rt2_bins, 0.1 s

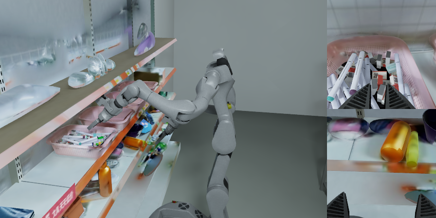R 284 -226 -230, 65 0 -76, 0 -100 0, 119. L 536 412 134, 74 -9 -66, -12 -99 0, 25. Base. Camera -173 1832 803, 19 -92 -34, -98 -20 0

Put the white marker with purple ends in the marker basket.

0 128 128 128 128 128 128 2 133 133 128 128 128 128 202 128 128 128
